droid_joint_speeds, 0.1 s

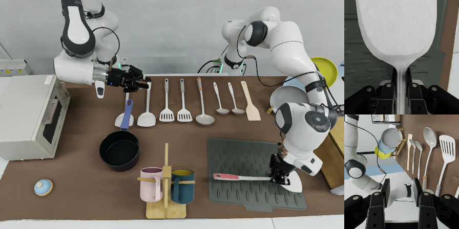R joints 46 -9 -38 -133 72 107 -32, 451 -122 260, -8 94 -33, 2 -33 -94, 38. L joints -2 46 -7 -63 6 120 -90, 810 381 74, 18 -2 -98, 98 -9 18, 14. Camera 1056 -53 883, -58 4 -82, 3 100 2

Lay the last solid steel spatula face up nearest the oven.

[0.01, 0.07, -0.03, -0.01, 0.14, -0.08, -0.12, 0.47, 0.25, -0.52, -0.30, -0.93, -0.21, 0.69, 0.29, 1.00]
